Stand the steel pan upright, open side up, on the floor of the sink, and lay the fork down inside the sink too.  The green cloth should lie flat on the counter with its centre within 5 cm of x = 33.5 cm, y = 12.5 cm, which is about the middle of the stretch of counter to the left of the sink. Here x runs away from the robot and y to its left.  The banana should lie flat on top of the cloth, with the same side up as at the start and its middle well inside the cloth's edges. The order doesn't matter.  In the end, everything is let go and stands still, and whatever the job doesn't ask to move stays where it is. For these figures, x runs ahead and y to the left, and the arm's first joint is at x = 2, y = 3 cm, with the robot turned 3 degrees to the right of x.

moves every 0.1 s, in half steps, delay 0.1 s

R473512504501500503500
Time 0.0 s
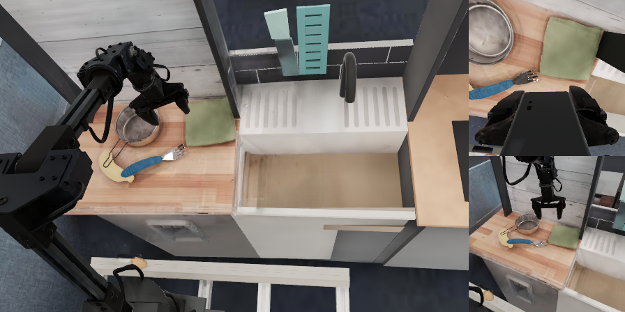C565 R446648339511599496403509477051

R445522515505502504500
R447520514
R439526513502500505494
R433530517503502508494
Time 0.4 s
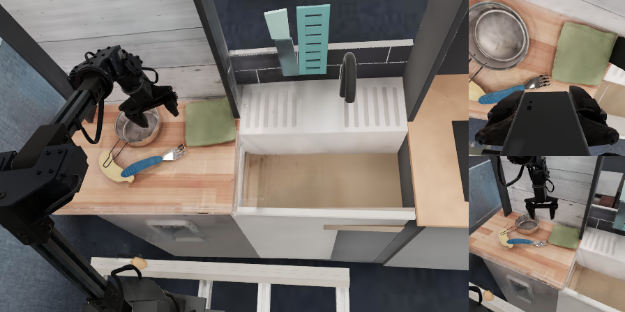C565 R438652340509600496403508478049

R429532517502500507500
R427532517502500505495
R426528520506502507495
R429526517506502507500
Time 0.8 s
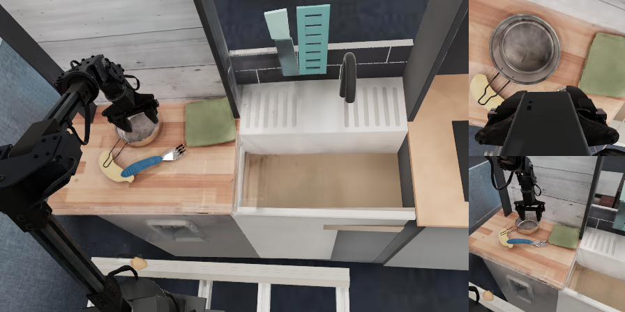C565 R425658342505600495402504478042

R452518514
R461516513
R462514515505502504500
R462514515504502506500
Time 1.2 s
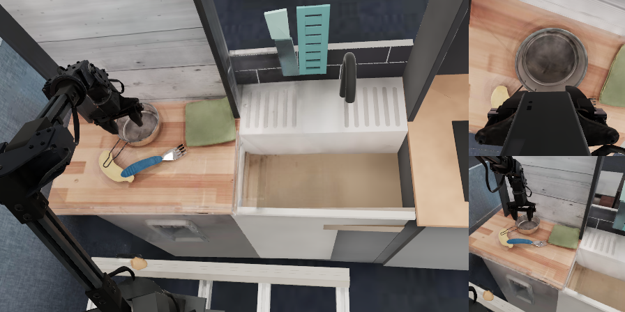C565 R417661343503600496403502478041

R467512513
R472510513
R476508512
R479508511
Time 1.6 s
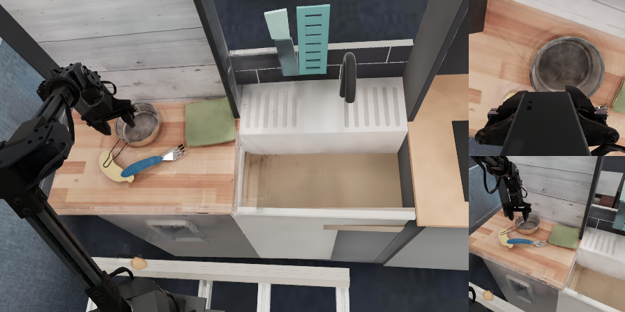C565 R414663344503600496403502478041

R479508511505502504500
R479508511505502504500
R481506510503504503500
R486504509503504503500
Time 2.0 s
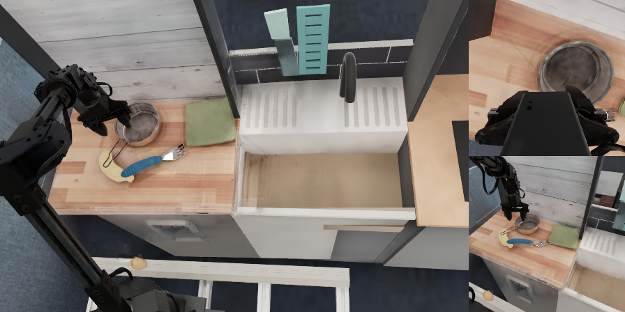C565 R411664344502600496403501478041

R491502507
R493502508
R493502508
R493502508
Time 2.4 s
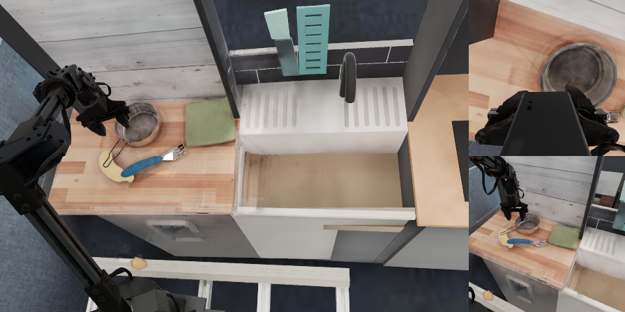C565 R410664345501600496402501478041

R493500506
R497500503
hold
hold
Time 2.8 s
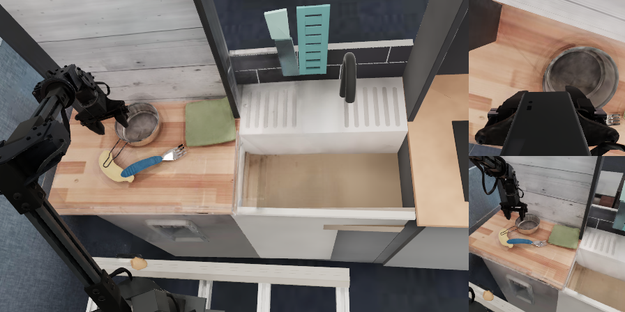C565 R410664345501600497402500479041

hold
R503516499
R503534497
R505542491
R508544490
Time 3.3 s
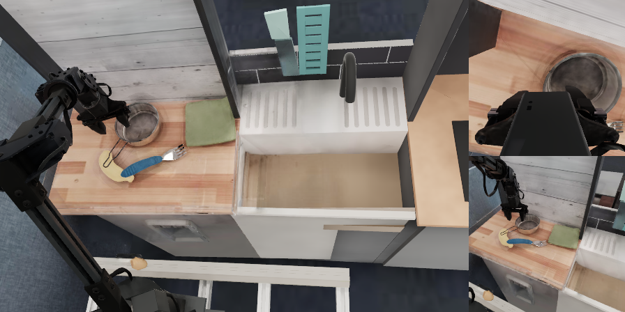C565 R409668347500600501402500479041

R508528490496500499460
R505514491496500499460
R505506493498500499474
R504502495498500499494
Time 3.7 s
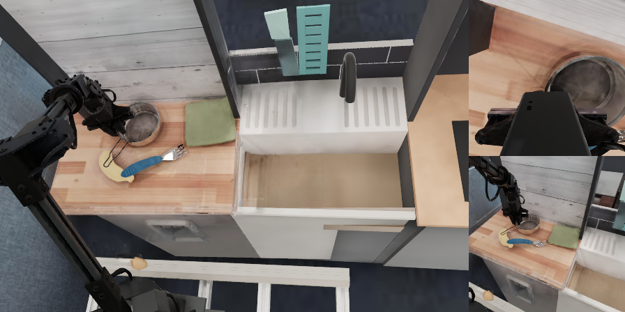C565 R409671347500600500402500479006

R504504495498500499495
R505504493498500499495
R504504495498500499495
R501482496
R503458499
R501436503
R498422506
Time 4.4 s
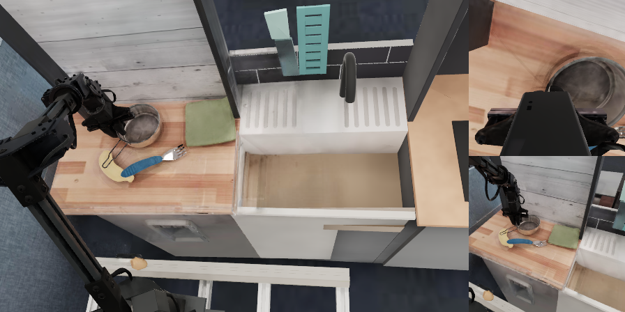C565 R410669344501600495402500479006

R496438511506498502495
R497464514507500503495
R498480510
R497482507
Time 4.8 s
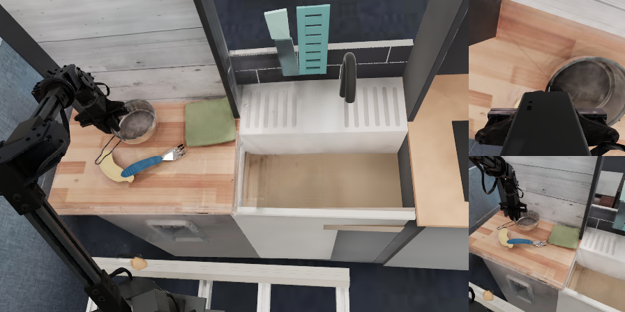C565 R410664344501600495402500479006

R496482509
R497482507
R498486506
R499492504
R501496503
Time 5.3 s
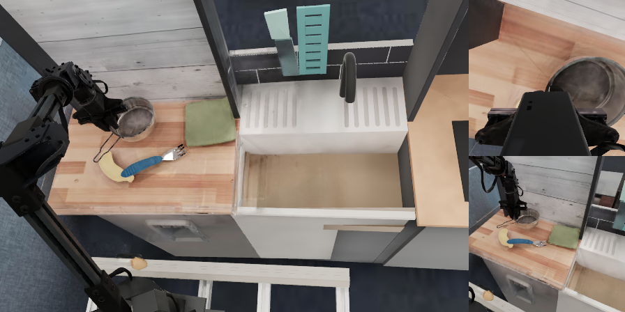C565 R410662345501600497402500479006

R499496502
hold
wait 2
R531500493501504498495
R559498486501510498495
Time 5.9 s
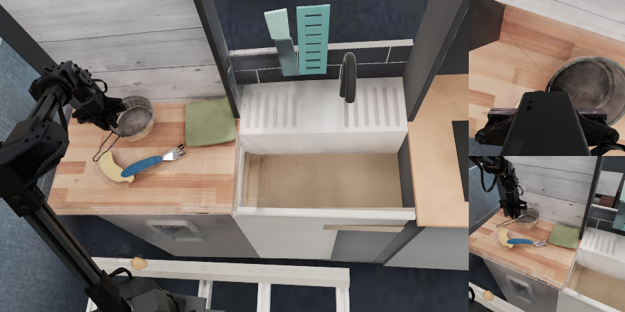C565 R411661345500600497402500480006

R558496488500512500495
R567502487500514500495
R573504483500512500495
R579502479500514500495
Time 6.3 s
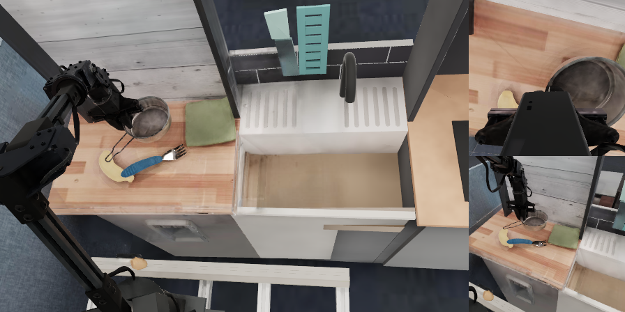C565 R422660342500600497401500488006

R556502489500510500495
R554502489500510500495
R565502482500512500495
R573502479500514500495
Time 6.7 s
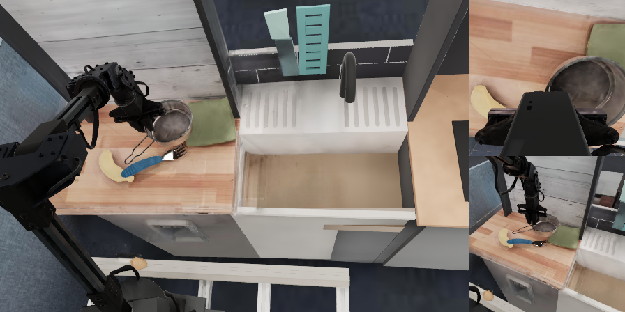C565 R433660339500600496400500495006

R554502487502512501495
R554502487502512501495
R565504482500512500495
R574504480500514500495
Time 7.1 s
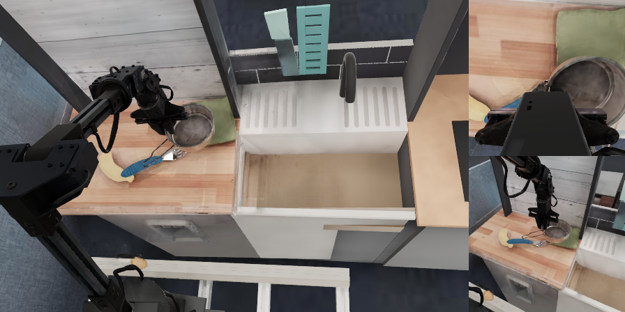C565 R446659337499600497400499504006

R555502485500512500495
R555502485500512500495
R565504482500512500495
R573504477500516500495
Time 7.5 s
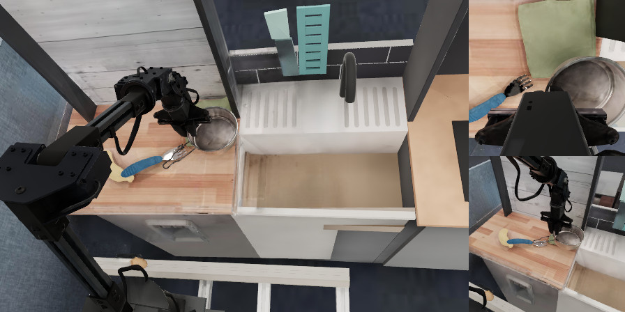C565 R455659335499600497401499510006

R554504482500512500495
R554504482500510500495
R563504481500512500495
R574504480500514500495
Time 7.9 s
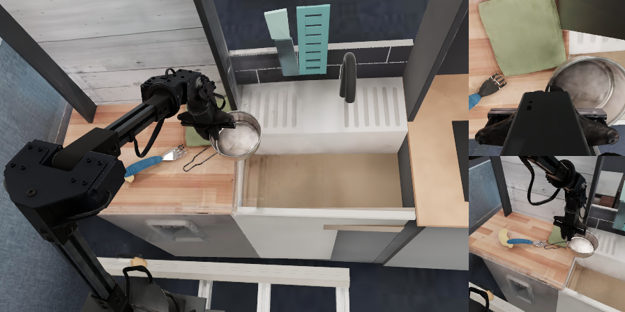C565 R466659332499600497402499518006

R554504482500512500495
R552508482497512501495
R564506484497512501495
R574506481500514500495
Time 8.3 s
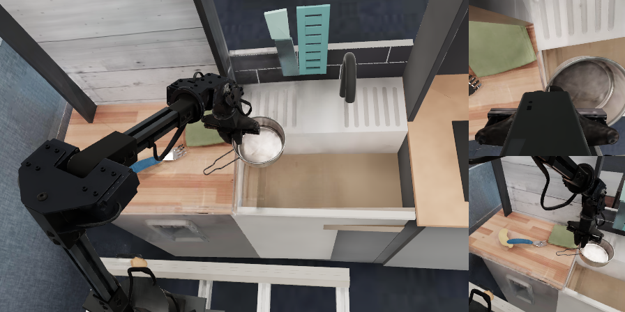C565 R478657329500600500403500525006

R554508482497512501495
R550512481497512503495
R564510480497512501495
R573510479497514501495
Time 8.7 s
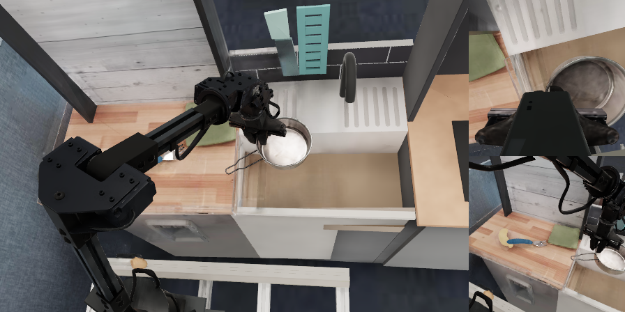C565 R489657327500600500406500533006

R553510480497510501495
R548520480497512501495
R559526480497514501495
R569532477497516503495
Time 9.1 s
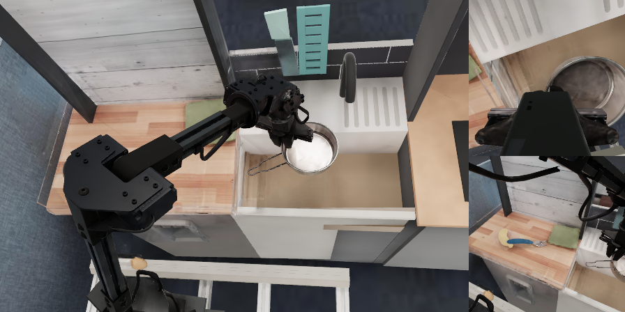C565 R502658324500600501410500543006

R547526478497512503495
R531544482497506503495
R526566489
R528580489
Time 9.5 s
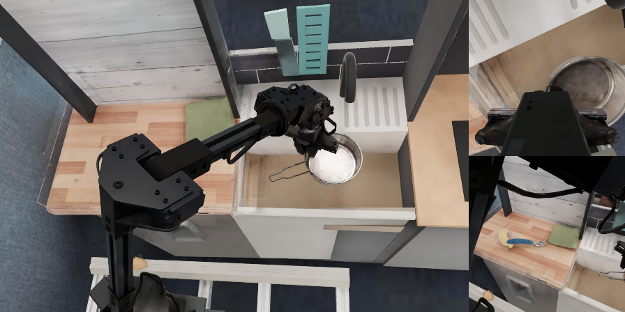C565 R508664322499600499411500546006

R516588491
R508588490
R500586494
R498560495
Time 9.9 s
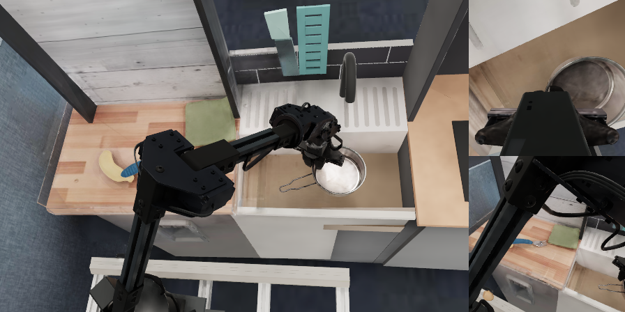C565 R510679321499600499412499547006

R498552495
R501550498
R499552497
R497548497
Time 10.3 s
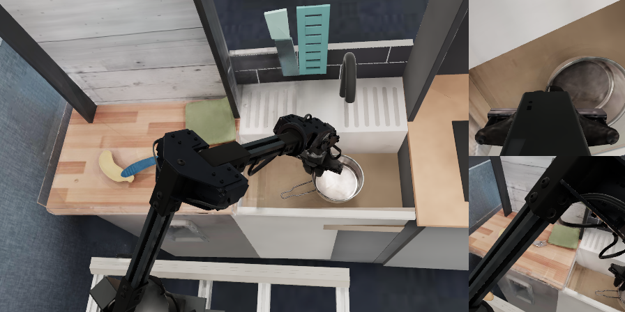C565 R510687321498600498412499547006

R500538496
R500526496
R499524497
R499526497
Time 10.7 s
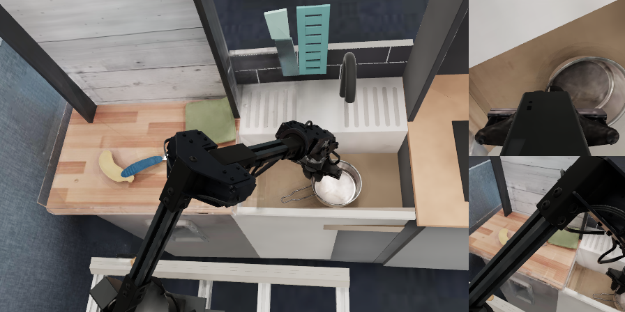C565 R510691320498600498412499547006

R499526497
R497528497
R499526497
R499520497500500500523
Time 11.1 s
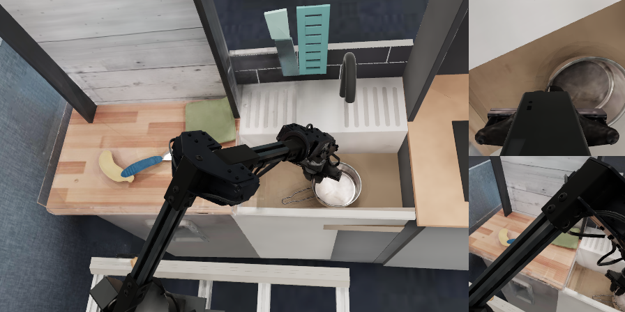C565 R510694320498600498412499547006

R499516497500500500523
R499512497500500500516
R497512497
R497512497
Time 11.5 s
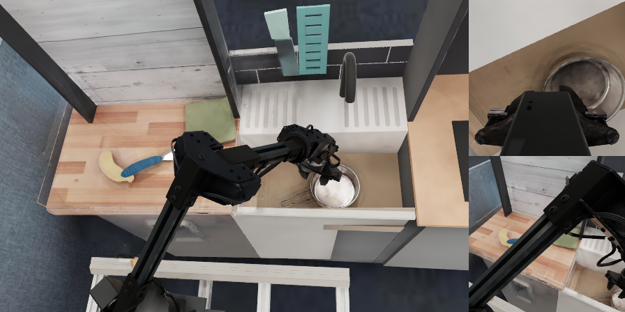C565 R510694321498600499412499547027

R497512497
R497510497
R497508497
R499504497
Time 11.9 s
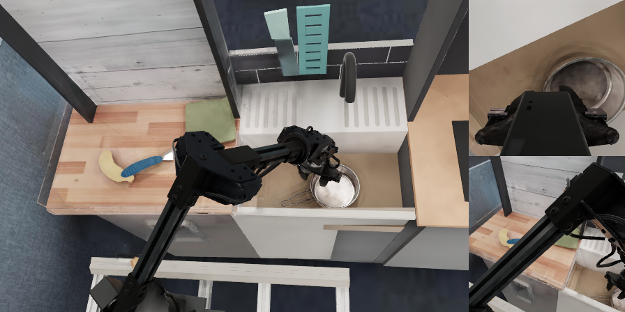C565 R510695320498600498412499547027

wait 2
R500462500
R497424501
R498396499
R503372503
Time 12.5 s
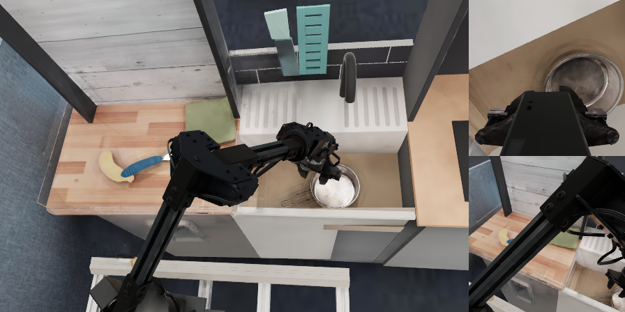C565 R510686321498600498412499547027

R485374505
R469382503
R447418503501508498500
R431450506501516498500
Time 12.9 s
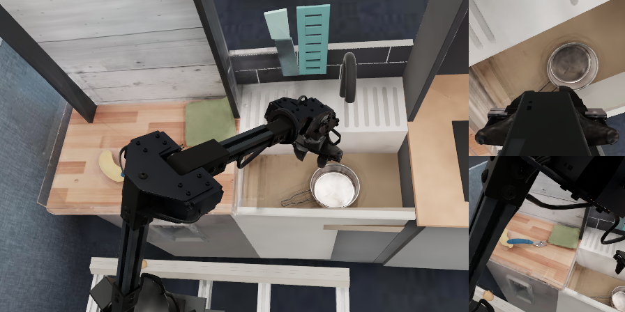C565 R507665321498600500414499551027

R421468506500516500500
R449478504500506500500
R451486505501506498506
R437494503501514498506
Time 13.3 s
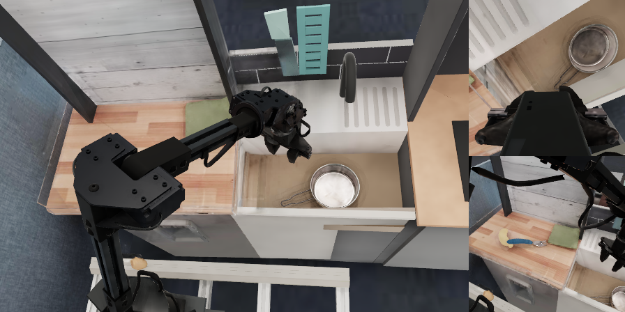C565 R495663321497600499419498559029

R421494504499512497500
R444492506
R447492505501504498500
R435494503501512498500
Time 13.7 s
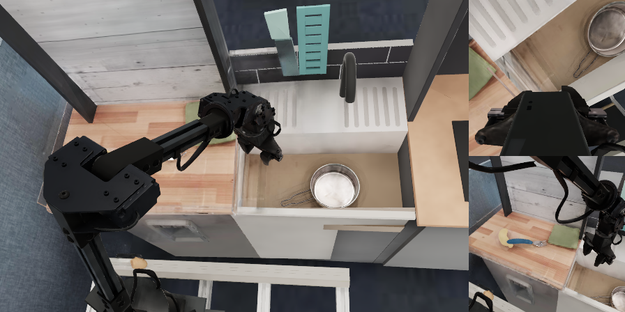C565 R483663322497600498425499566032

R424496503501512498500
R445494504
R445494502501504498505
R435496503501512498505
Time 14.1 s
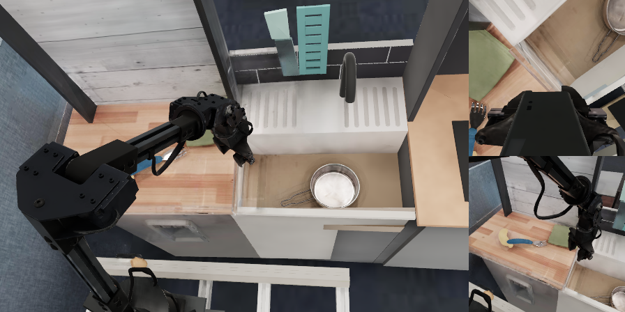C565 R472663322497600498432499573034

R422496502501510498500
R446496501
R445494502501504498500
R435496503501512498500
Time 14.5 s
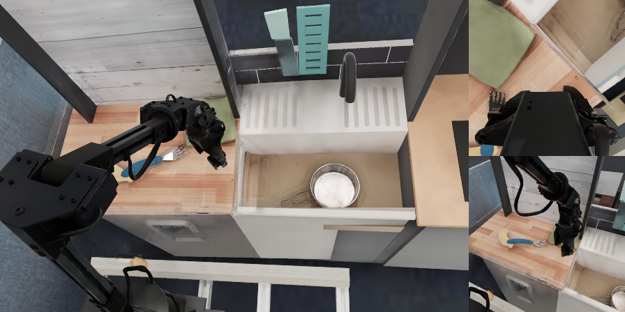C565 R461663323497600498439500579037

R422498502501510498500
R446496501
R446496501501502498506
R434496500501512498506
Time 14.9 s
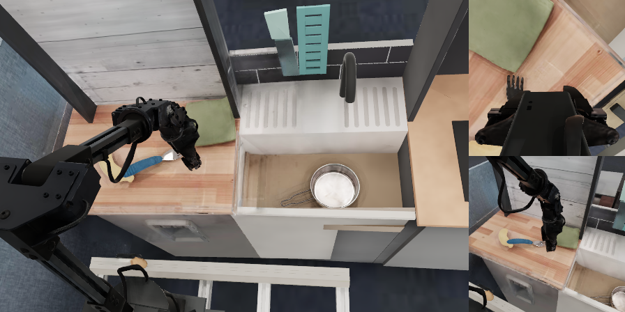C565 R449664324498600498446501584039

R427498500501510498500
R445496498
R456496498501502498500
R460496499501506498500
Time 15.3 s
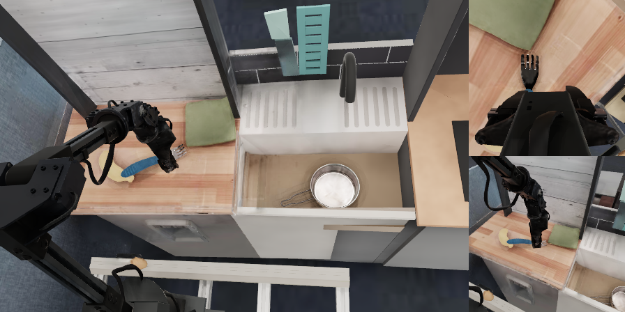C565 R438664324499600497452502588042

R462498498501502498500
R467498498501502498500
R475498499501502498500
R478496500500502500500
